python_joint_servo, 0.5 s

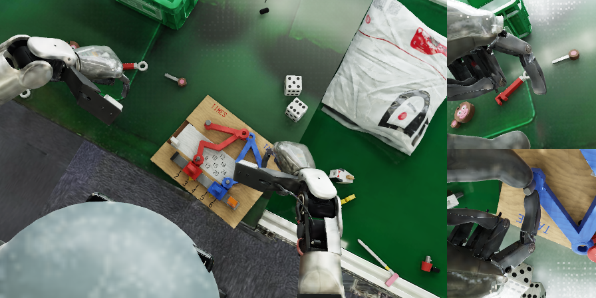R joints -37 0 32 -52 63 27 -15, 420 -55 46, -21 32 -92, 86 50 -3, 7, tips 89 107 102, 39 127 128, 15 103 70, -4 109 76, -20 104 68. L joints -37 52 -40 -93 -20 -43 -5, 375 314 164, -26 -16 -95, -89 43 16, 38, tips 96 -103 97, 41 -149 134, 15 -102 70, -3 -112 70, -17 -107 70. Camera 141 -94 1157, 24 13 -96, 47 -88 0
right.servo_j([-0.654, -0.004, 0.559, -0.905, 1.093, 0.465, -0.263])
right.gripper.move(0.007)
right.move_thumb(0.089, 0.107, 0.102)
right.move_index(0.039, 0.127, 0.128)
right.move_middle(0.015, 0.103, 0.070)
right.move_ring(-0.004, 0.109, 0.076)
right.move_little(-0.020, 0.104, 0.068)
left.servo_j([-0.651, 0.910, -0.707, -1.624, -0.354, -0.742, -0.087])
left.gripper.move(0.038)
left.move_thumb(0.096, -0.103, 0.097)
left.move_index(0.041, -0.149, 0.134)
left.move_middle(0.015, -0.102, 0.070)
left.move_ring(-0.003, -0.112, 0.070)
left.move_little(-0.017, -0.107, 0.070)

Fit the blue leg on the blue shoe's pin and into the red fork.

right.servo_j([-0.750, 0.023, 0.608, -0.737, 1.113, 0.410, -0.384])
right.gripper.move(0.000)
left.gripper.move(0.042)
left.move_thumb(0.095, -0.103, 0.097)
left.move_index(0.041, -0.148, 0.134)
